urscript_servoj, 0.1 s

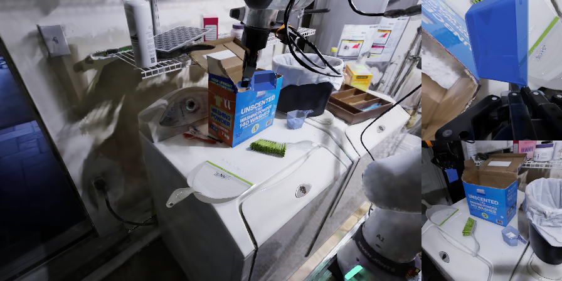R joints -35 -19 34 -119 14 108 -55, 503 38 305, 11 5 -99, -76 65 -5, 6. Camera 11 535 570, 65 -48 -58, -59 -81 1
servoj([-0.6186, -0.3360, 0.5876, -2.0747, 0.2423, 1.8934, -0.9663])
rq_move(237)

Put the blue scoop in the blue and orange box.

servoj([-0.6608, -0.2134, 0.5644, -1.8447, 0.1433, 1.7291, -1.0342])
rq_move(255)
